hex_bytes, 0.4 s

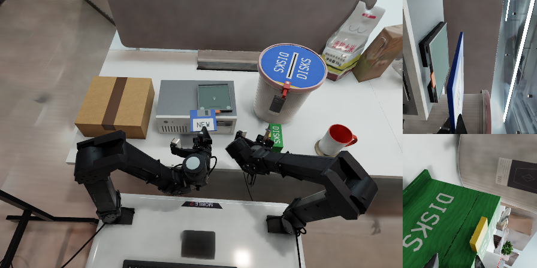R 246 765 457, 51 44 74, 22 -90 38, 24. L 13 670 445, 9 3 100, -1 -100 3, 3. Camera 864, 1 84 54, 100 -1 0

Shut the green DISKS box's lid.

89292574CB87B979DFBA768A51083E80E733817FFF
